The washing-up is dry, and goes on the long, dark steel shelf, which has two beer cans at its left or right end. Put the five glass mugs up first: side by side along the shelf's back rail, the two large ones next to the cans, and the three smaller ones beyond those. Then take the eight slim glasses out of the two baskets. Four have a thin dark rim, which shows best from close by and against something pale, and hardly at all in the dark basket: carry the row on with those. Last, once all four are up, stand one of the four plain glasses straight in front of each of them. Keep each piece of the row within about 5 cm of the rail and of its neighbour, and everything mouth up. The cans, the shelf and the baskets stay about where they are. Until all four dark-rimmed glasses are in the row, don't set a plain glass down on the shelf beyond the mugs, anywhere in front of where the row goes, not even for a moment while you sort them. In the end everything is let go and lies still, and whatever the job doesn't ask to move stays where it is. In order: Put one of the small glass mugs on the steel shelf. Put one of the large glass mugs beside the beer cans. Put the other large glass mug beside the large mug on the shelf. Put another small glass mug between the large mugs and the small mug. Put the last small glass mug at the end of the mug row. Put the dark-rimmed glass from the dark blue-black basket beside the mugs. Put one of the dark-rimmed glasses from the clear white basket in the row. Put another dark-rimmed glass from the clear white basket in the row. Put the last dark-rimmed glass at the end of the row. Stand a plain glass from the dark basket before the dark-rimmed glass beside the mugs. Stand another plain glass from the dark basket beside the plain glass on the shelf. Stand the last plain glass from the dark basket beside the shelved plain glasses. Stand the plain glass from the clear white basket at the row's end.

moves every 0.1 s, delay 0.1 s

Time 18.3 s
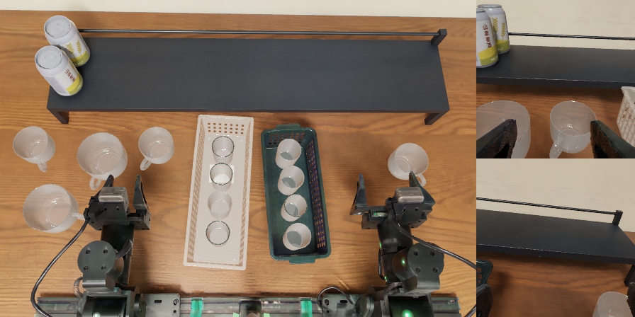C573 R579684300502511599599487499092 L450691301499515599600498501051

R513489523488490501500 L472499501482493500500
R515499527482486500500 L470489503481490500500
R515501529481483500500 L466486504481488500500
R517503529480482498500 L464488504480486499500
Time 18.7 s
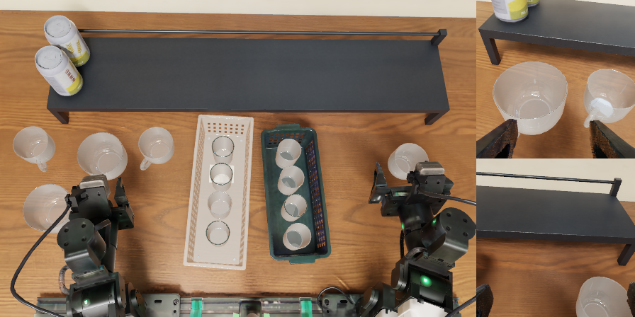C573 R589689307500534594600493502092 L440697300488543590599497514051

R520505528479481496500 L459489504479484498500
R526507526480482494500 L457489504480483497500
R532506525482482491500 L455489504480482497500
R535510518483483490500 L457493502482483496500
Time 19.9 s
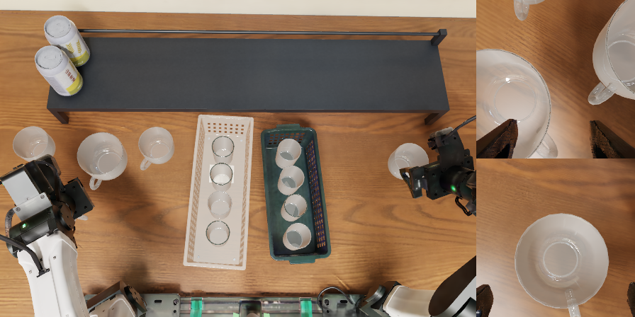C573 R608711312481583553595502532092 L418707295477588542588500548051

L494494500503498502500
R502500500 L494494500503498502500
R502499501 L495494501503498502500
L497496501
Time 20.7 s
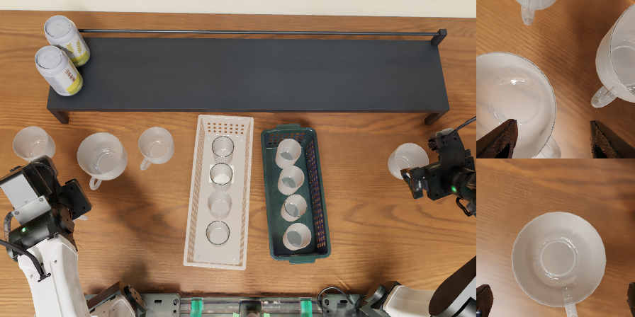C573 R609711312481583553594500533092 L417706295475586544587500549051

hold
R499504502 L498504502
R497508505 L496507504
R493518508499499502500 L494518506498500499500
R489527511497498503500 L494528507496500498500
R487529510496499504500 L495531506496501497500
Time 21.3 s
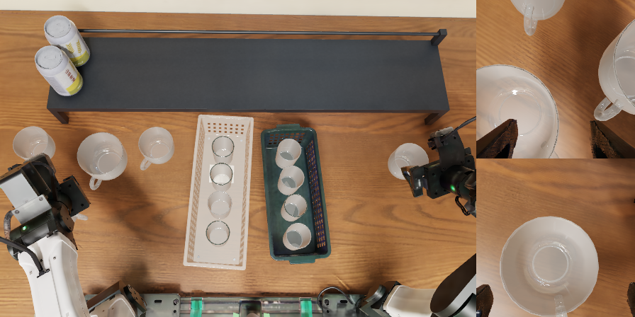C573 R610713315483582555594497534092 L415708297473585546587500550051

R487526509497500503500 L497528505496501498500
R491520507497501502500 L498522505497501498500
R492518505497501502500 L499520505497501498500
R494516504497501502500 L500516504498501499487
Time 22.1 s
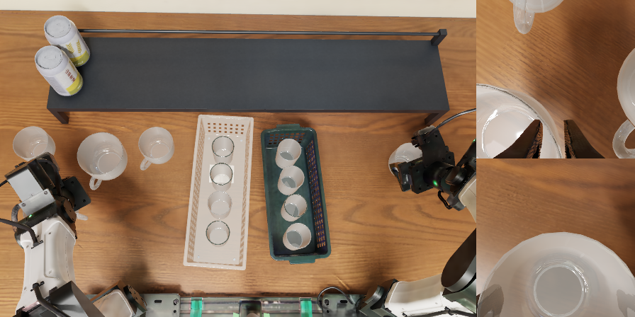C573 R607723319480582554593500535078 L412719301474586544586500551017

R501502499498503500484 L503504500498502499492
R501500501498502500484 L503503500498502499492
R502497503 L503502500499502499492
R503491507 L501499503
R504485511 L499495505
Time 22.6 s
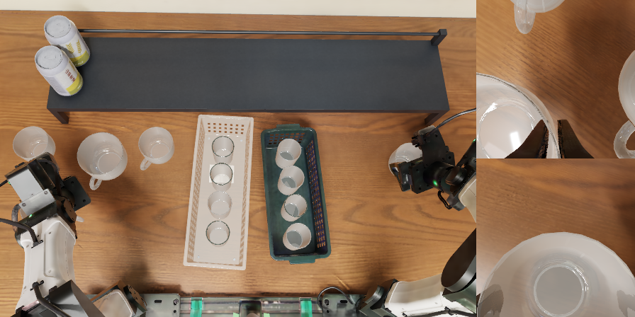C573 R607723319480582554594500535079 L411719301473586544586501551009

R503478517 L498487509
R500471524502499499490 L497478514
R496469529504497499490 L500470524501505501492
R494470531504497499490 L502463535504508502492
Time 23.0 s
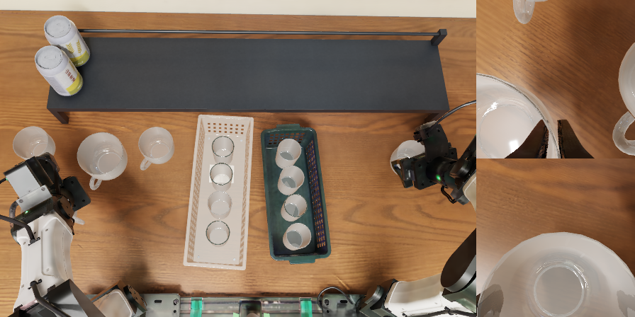C573 R607720321479584551594502535079 L412718300476589540586500551009

R494476526503497500490 L503466535505508503492
R496481522 L502473529505507503492
R498486516 L502482519503505502492
R499488513 L500486515503503501492
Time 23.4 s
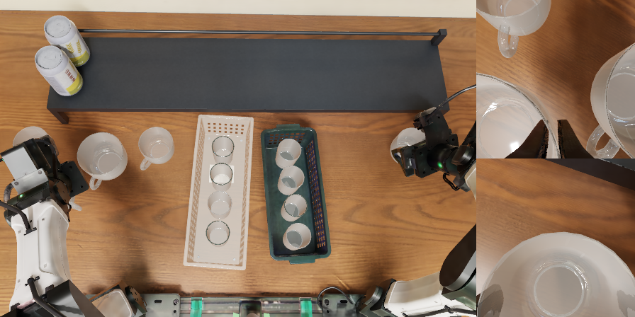C573 R606716325478583551593501538079 L414712306478588543589500546009

R499489512 L499487513503503501492
R499489512 L499486514503503502492
R499489512 L498485514503503502492
R499488512 L498486514503502502492
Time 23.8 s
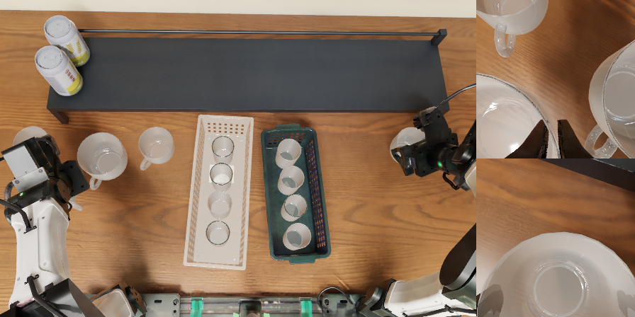C573 R605715326478583551593501538079 L414712307478588542589500545009

R499490510 L498488511503502502492
R500495506 L500494506
R499498502 L500498502
hold
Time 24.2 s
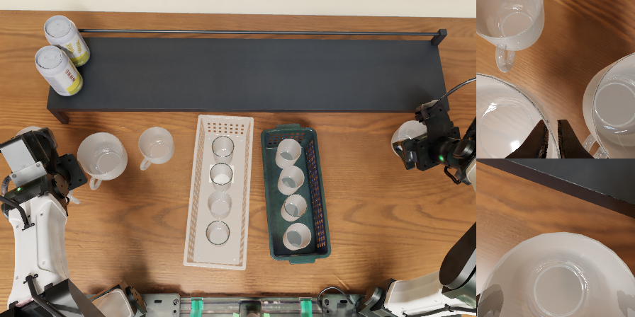C573 R606713329478582552593500538079 L413709310478587544590501544009

hold
hold
hold
hold
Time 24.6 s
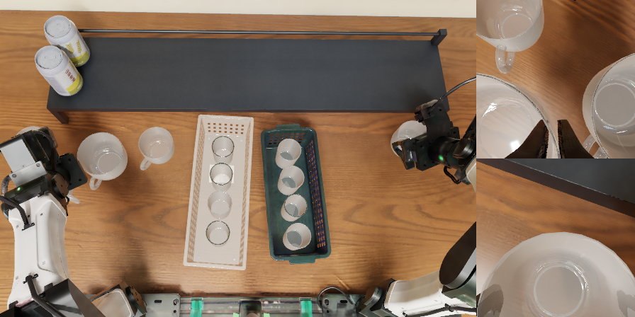C573 R605713329478583552593501538079 L413708310478587545590501544009

hold
R500494500 L500496500
R499489500 L500492500
R496475503 L502481502
R493462505 L503471503501501500492
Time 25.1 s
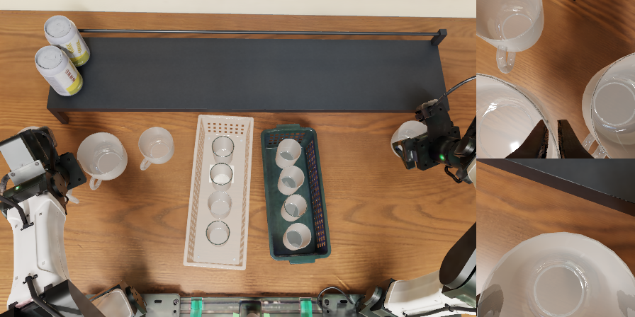C573 R605712328477583550593503538079 L414707310478587544590501543009

R482449513504501498490 L509460510503504501492
R473441519505503497490 L514452516504505501492
R457447525505504497490 L524454525505508502492
R448458528504507498490 L531459532505509502492
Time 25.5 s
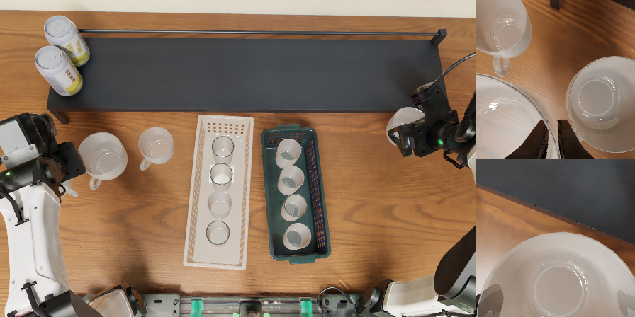C573 R596699333476583550592503540079 L418697313482588543593501538009

R442475528502509499490 L539474537503510500492
R443484529501511499490 L541488540500509500492
R445490533501512499490 L540498542499508500492
R446498537501513499490 L537499544499507500492
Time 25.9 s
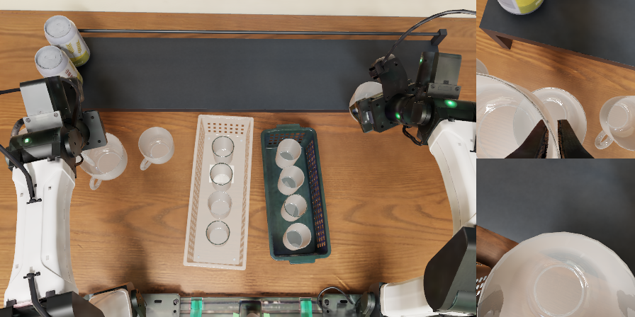C573 R573691343476582551591501540079 L433687327489586550598500520009

R447505537500514499490 L531498549500507500492
R447505536500514498490 L526498553500507501492
R447501538501513498490 L518501556500508501492
R447499539502513498490 L513503559499509501492
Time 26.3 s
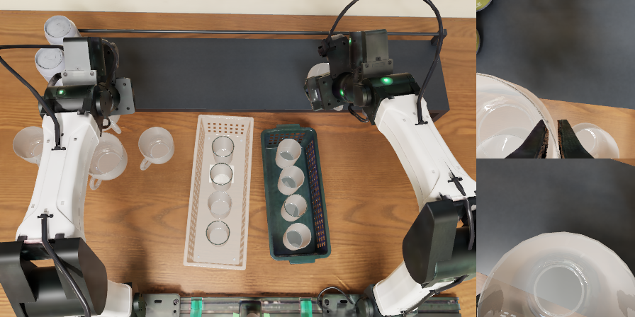C573 R550693355478583551593502536079 L446687346496586551600500508009

R449501537502512498490 L505506557499508501492
R451504536502511498490 L502507554500508500492
R462507533502510498490 L501510543500505500492
R472508531502509498490 L500511534500503500492
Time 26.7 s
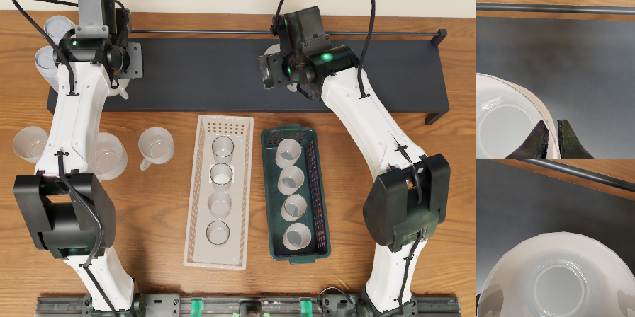C573 R527694366480583552595503532079 L448689366499586551600501500009

R488507524502508497490 L499510520
R498506520503507497490 L499509512
R505502512503506497490 L500505505
R507499508503505497490 L500502502
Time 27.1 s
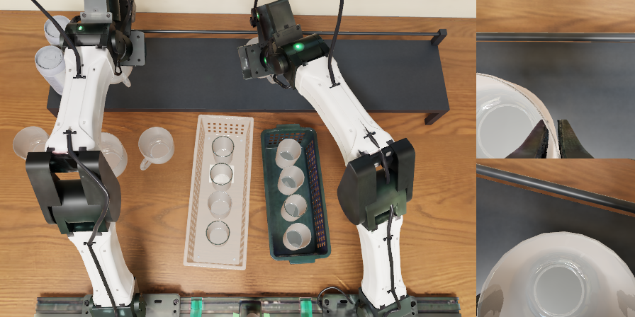C573 R520697372482583552596503529079 L448692373500586550600501498009

R507498506503504497490
R506498506503503497490
R506498505503503497490
R506497505503503497490
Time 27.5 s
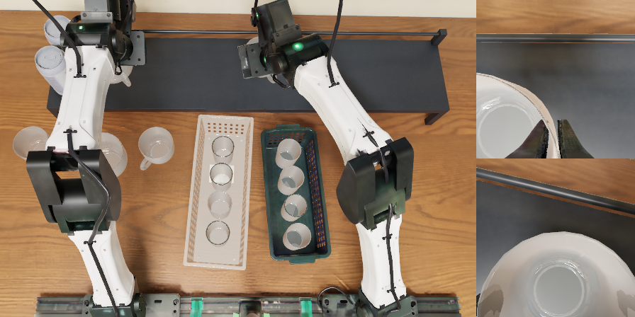C573 R520698373483583553596502527079 L448693373500586550600501498009

R505498505502502498490
R503498504
R502498503
hold
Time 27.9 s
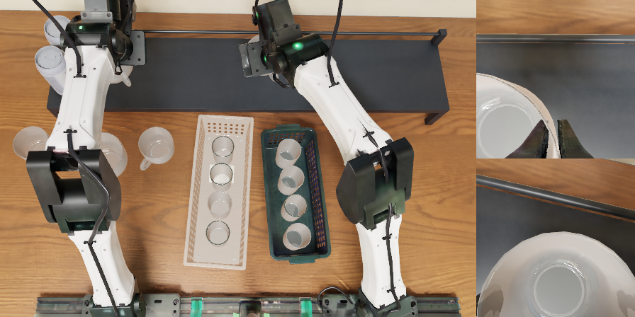C573 R521697374486583554597500525079 L448693373500586550600501498009

hold
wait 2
R499504503 L500503503
R498507505 L500507506
R496511507 L500511508
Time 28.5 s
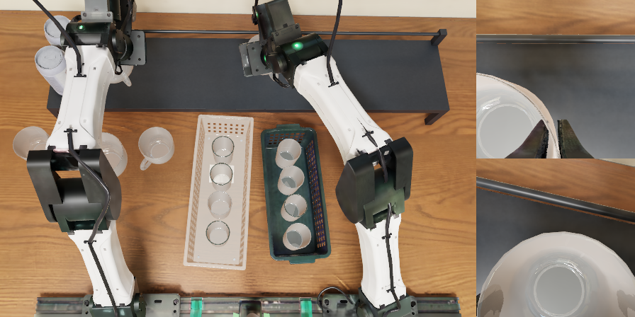C573 R521698375486582555597500525079 L448693374500587550600501498009

R496513507 L501513510
R496511506 L501510510
R497508505 L501507509
R498504502500500500514 L501504505501500500532
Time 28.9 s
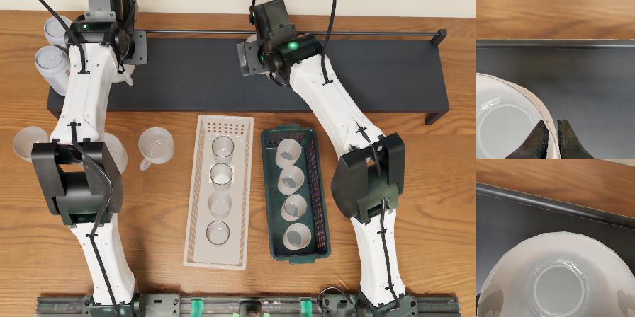C573 R520701377486582555597500525079 L448697376500587550600501498009

R499502500500500500514 L501502503501500500532
R499486498502500501511 L502490501503500500521
R500472497504500502500 L502480499504500500500
R501469494504500502500 L502477497504500500500
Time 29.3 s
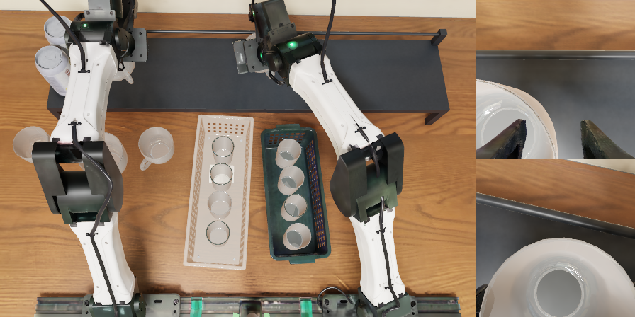C573 R520700379485581557597500525091 L448695378500585552600501498039

R502467491503500501500 L502476495503500500500
R506457484 L502469489
R508450478 L502461486
R513449474 L502454485504500500500
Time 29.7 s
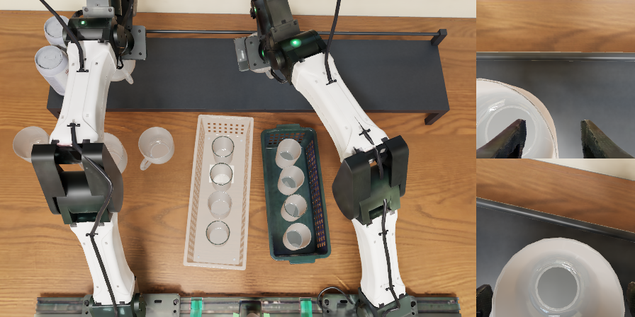C573 R521695377486581558597500525091 L448693377500586551600501498039

R516453472503500502500 L501453484505500500500
R531470460500502501500 L500464478504500500500
R543489452498504499500 L498476473
R554504446496507499479 L496494461500502500500
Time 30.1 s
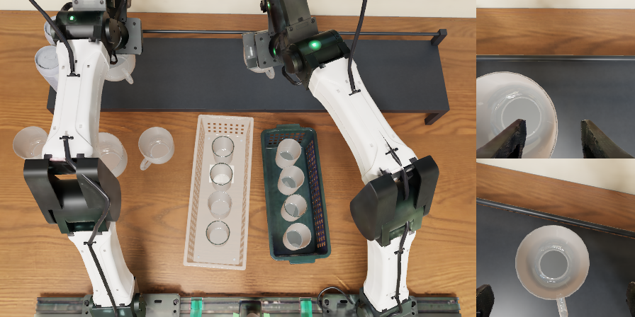C573 R525680369484577562597500524091 L448681374500584555600501498039

R562509444496511499479 L495509453498504500500
R565512442496513499489 L492523442496506500500
R565512441497514499500 L489529436496508500500
R565511441497515499500 L488532432496510500510
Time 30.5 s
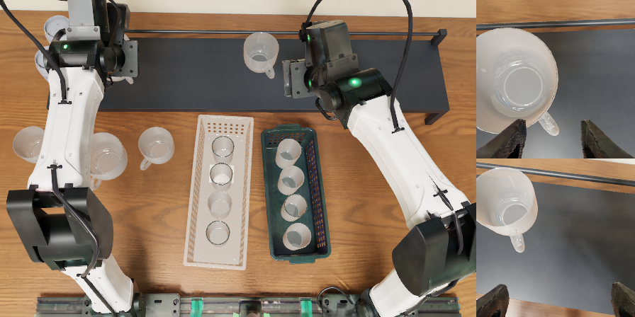C573 R543681352491578562599500514071 L447683360502583555600502493039

R565510441498515499500 L490534431496511499510
R564506441499515500500 L492535431496512499505
R563504441499515500500 L494537431496513499500
R561504441499513500500 L496535435496512499500
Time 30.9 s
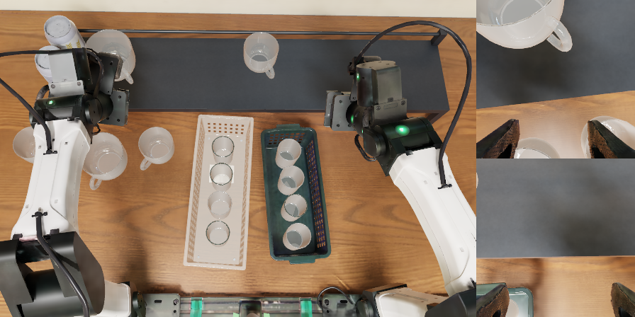C573 R564680335502577564600500497070 L442693340506585552599502484048

R559507439498512499500 L498532438497511499500
R549511445496507499500 L500527448498509498500
R538513452495502500500 L502524455499507498500
R523516465495498500500 L503520468499505498500
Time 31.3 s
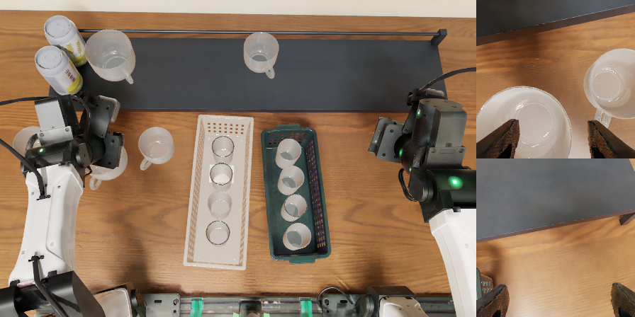C573 R584676319514574566598500480070 L440701323510586549597502476048

R512518472494495501500 L504518474499503498500
R501519480494494501500 L504513483
R497520484494495502500 L504511485
R495520487494496502500 L503510488
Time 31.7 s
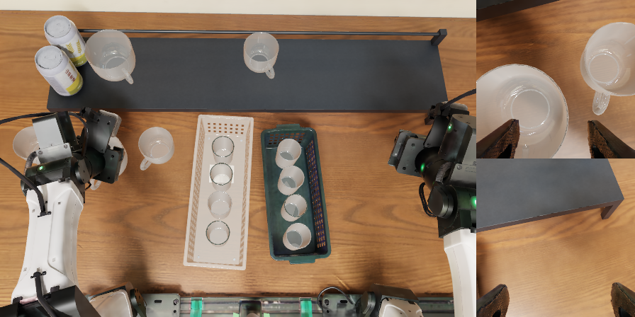C573 R590675314514573566598499480070 L440703318512586550596503472048

R496520487494497502500 L503510488498500498500
R496520487494497502500 L503510488498499497500
R497520487494497501500 L503510488498499497500
R497514490495498501500 L502508491
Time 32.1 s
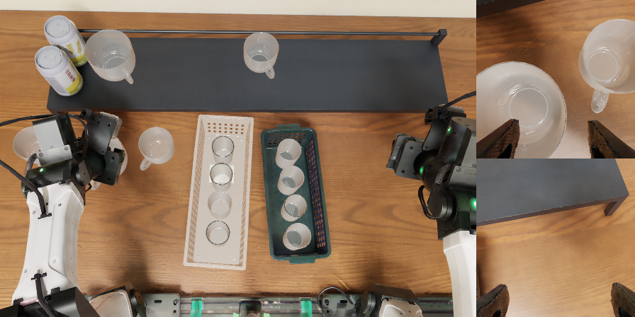C573 R590677312513575565598499482070 L440704317512586549596502472048

R498507495 L502504495
R499503498 L501501498
R500502498
hold
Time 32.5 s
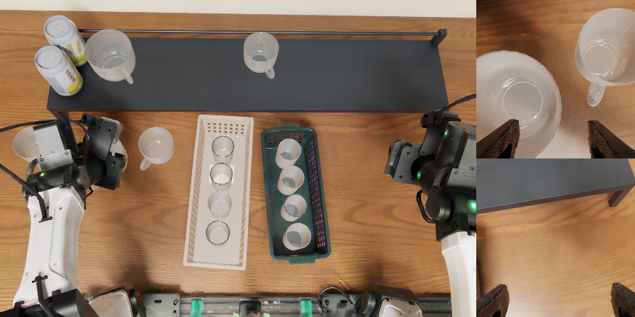C573 R589679311511577563599499483070 L441706315514586548596500472048

hold
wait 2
L501505502
L503509504
L507520509498501500500
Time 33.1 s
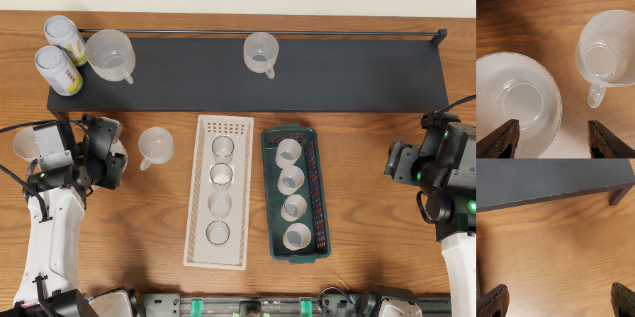C573 R589680310511577563599499483070 L440706316514586550596501472049

L510531512496501499500
L510536511494501499500
L508535506494500499500
L505527506495499500500
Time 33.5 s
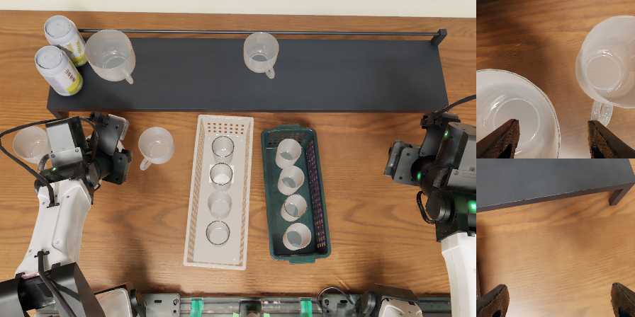C573 R589680310511577563599499483070 L442713320515585550596500471049

L504524504495499501500
L504521503496499501489
L503519502496500501489
L502515500496500501460
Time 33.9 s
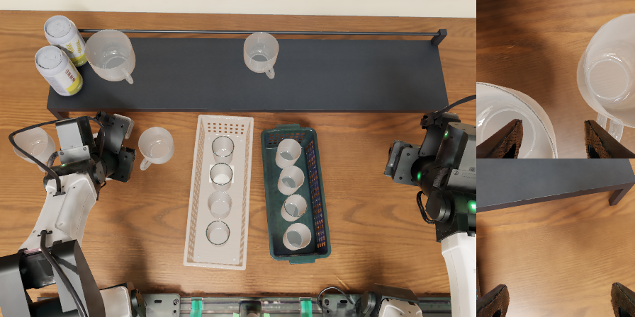C573 R589680310511577563599499483070 L443718322515585550596499471041

L502511499496500501461
L500507500497499502484
L500506499498499502491
L499504499498499502491
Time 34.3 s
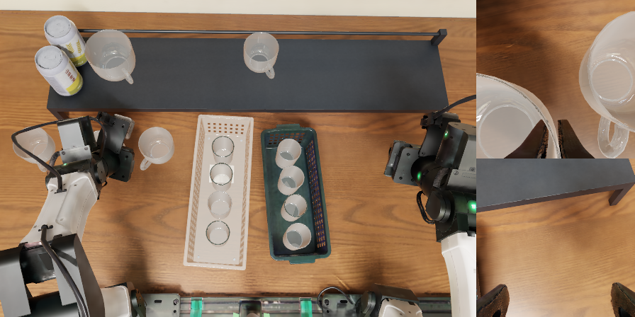C573 R589680310511577563599499483070 L443719323515586549596499472009

L498503499498499502491
L497500502
L498497504
L498490508
L498482513
L498473520
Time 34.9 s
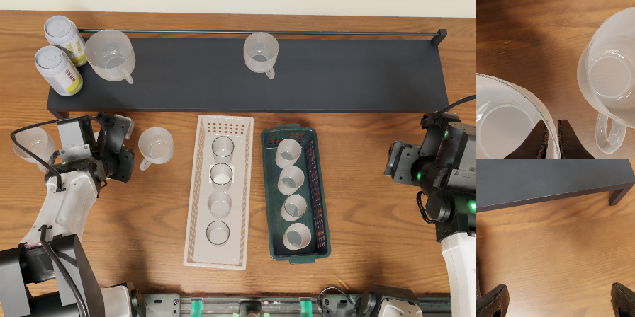C573 R589680310511577563599499483070 L443719322516587547596498472009

L498466527503501503491
L499469527505501503491
L500476523504501503491
L501486515502501503491
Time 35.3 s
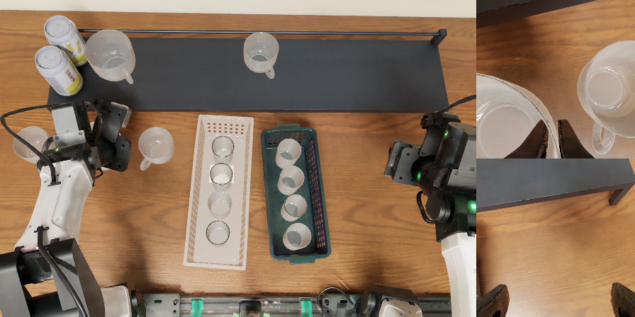C573 R589680310511577563599499483070 L443711326516587547596498472009

L500490513502501503491
L499491512502501503491
L499491512502500503491
L499491512502501503491
L499492512502500503491
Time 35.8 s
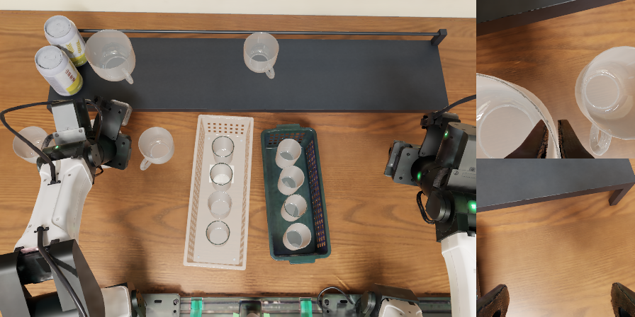C573 R589680310511577563599499483070 L444710326516587547596498472009

L498493510
L499496506
L499499503
hold
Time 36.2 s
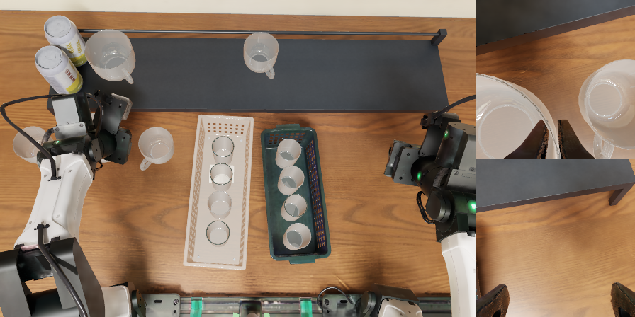C573 R589680310511577563599499483070 L443709329514586548596501471009

hold
hold
hold
L500493501
L500488501
